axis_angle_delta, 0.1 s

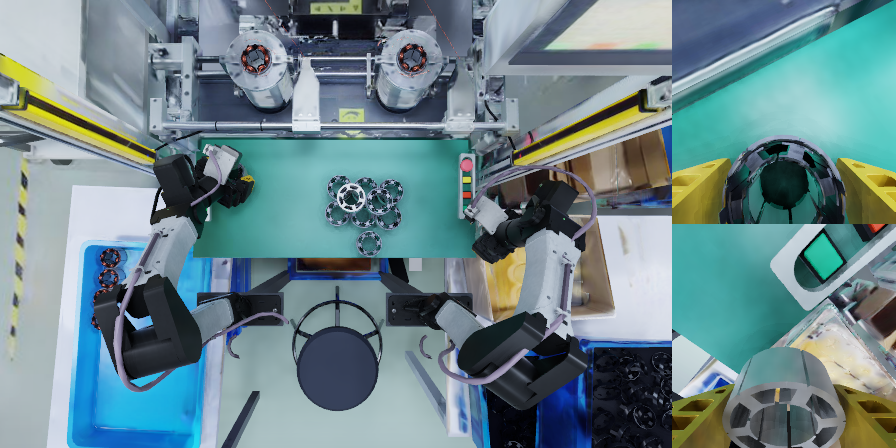R 178 -363 256, -4 -1 -100, 72 -69 -2, 60. L 333 244 231, 55 -32 -77, -49 -87 0, 69. Camera 169 -4 1078, 5 0 -100, 0 -100 0

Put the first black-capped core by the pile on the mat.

right position: 1.3 3.3 1.5; rotation: -0.52 -0.65 -0.56 1.0; gripper: 5.5
left position: 0.0 0.0 0.4; rotation: -0.13 0.99 -0.02 0.1; gripper: 5.9
